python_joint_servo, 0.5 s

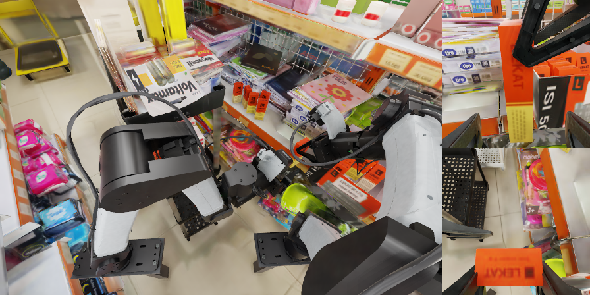R joints -39 55 52 -71 -39 -63, 202 -259 182, 57 34 -75, 50 -87 -1, 39. L joints -70 118 40 79 -10 1, 192 -223 126, 50 -87 2, -87 -50 -2, 65. Camera -83 -7 546, 62 -6 -78, -5 -100 3
right.servo_j([-0.686, 0.956, 0.911, -1.231, -0.675, -1.101])
right.gripper.move(0.039)
left.servo_j([-1.230, 2.051, 0.690, 1.381, -0.178, 0.016])
left.gripper.move(0.065)

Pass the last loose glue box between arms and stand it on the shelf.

right.servo_j([-0.396, 1.105, 0.893, -0.871, -0.474, -0.653])
right.gripper.move(0.033)
left.servo_j([-1.284, 1.647, 0.414, 1.077, -0.193, -0.019])
left.gripper.move(0.066)
